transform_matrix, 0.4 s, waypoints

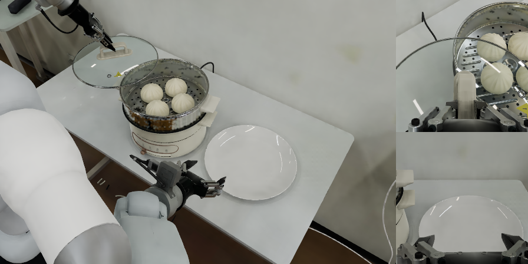R 334 -313 223, 87 0 -50, 1 -100 0, 90. L 494 188 313, 39 -33 -86, -64 -77 1, 22. Camera -96 -581 966, 53 38 -76, 58 -81 0
right matrix: 0.498 0.008 0.867 0.334 0.008 -1.000 0.004 -0.313 0.867 0.005 -0.498 0.223; gripper: 0.090
left matrix: 0.668 -0.635 0.387 0.494 -0.544 -0.772 -0.327 0.188 0.507 0.008 -0.862 0.313; gripper: 0.022

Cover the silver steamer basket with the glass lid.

right matrix: 0.499 0.007 0.867 0.334 0.008 -1.000 0.003 -0.313 0.867 0.006 -0.499 0.223
left matrix: 0.796 -0.399 0.455 0.517 -0.346 -0.917 -0.198 0.037 0.496 0.001 -0.868 0.308; gripper: 0.000
